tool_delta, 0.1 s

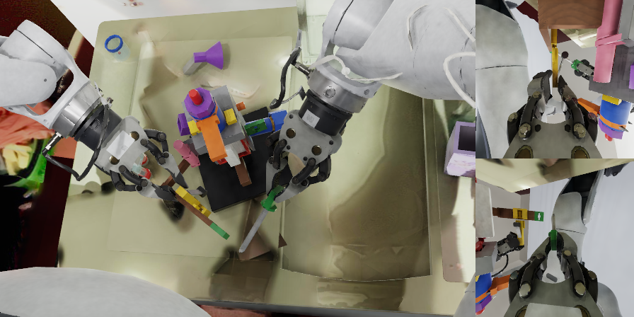R -103 667 191, -57 52 -64, 79 14 -60, 10. L -233 635 197, 64 55 -53, 64 0 77, 10. Camera 847, -21 92 34, 97 23 0

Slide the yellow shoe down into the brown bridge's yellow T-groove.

R500500500500500500490 L503500503499499499490
